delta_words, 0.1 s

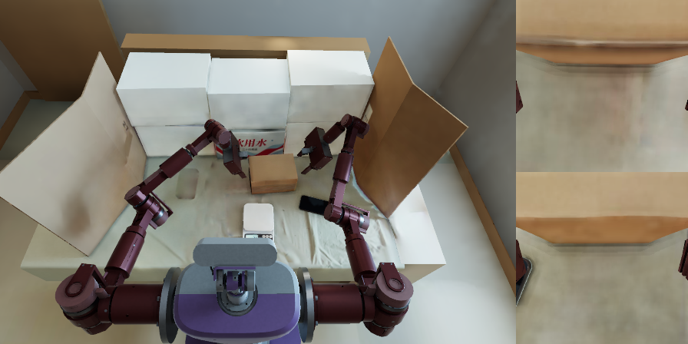R 231 1118 806, -45 89 -5, -11 0 99, 92. L -42 1117 780, 37 93 4, 12 -1 -99, 92. Camera 1245, 2 83 56, 100 -3 0

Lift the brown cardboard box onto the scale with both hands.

R left 1 down 12 near 1 tipaway 0 open 1 L right 2 down 14 tipaway 0 close 1
